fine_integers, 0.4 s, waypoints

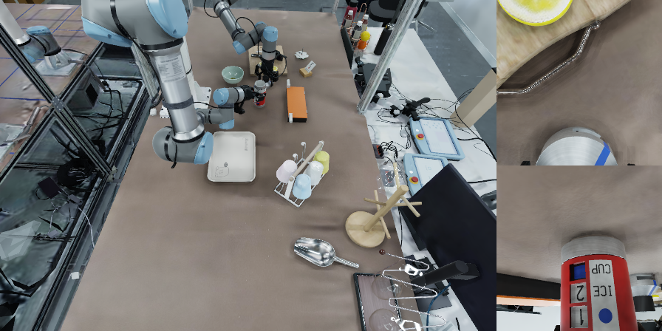R 415 14 86, 61 67 -42, -74 68 1, 68. L 445 185 14, -2 -6 -100, 86 -50 1, 87. Camera 413 -1138 1000, -3 58 -81, 100 6 0
41493,1384,8563,-8177,18689,5349,6787,44520,18518,1401,26872,15427,-807,8680

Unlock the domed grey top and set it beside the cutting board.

41480,1285,8278,-8234,18749,5283,2792,44721,19001,9504,26880,15438,-806,8760
